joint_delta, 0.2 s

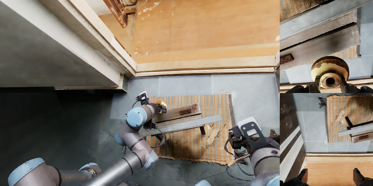R joints 45 -128 111 -94 -70 -40, 371 -333 688, 49 0 -87, 1 100 1, 88. L joints 48 -83 125 -150 -77 -33, 513 70 375, 38 -5 -93, 12 99 0, 41. Camera 292 -207 1380, 27 35 -90, 10 -94 -34

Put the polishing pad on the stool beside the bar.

L442488586438518443460
